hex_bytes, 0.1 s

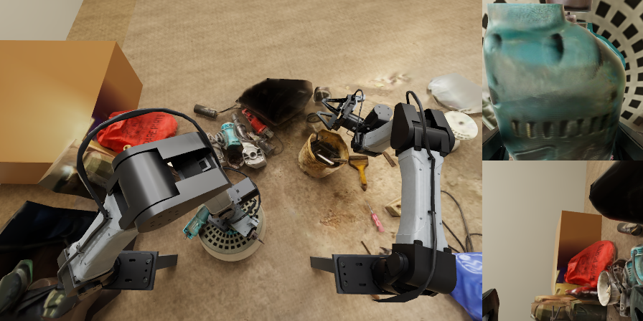R 300 675 484, -81 4 58, 12 99 10, 89. L -46 750 109, 6 100 1, -57 4 -82, 71. Camera 1041, -1 93 38, 100 1 0

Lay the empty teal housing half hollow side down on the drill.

80D7EF7FF7FE8157F019A8028098067F17FD80F6AB
